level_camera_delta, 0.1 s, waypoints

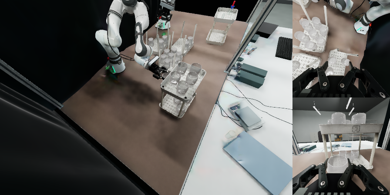R 120 712 703, 75 15 -65, -66 3 -75, 68. L 114 541 1286, -38 91 -16, -90 -32 30, 79. Camera 861, -6 82 57, 100 7 0

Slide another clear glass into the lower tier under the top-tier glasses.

R490516488494500498460 L410540560508536460500
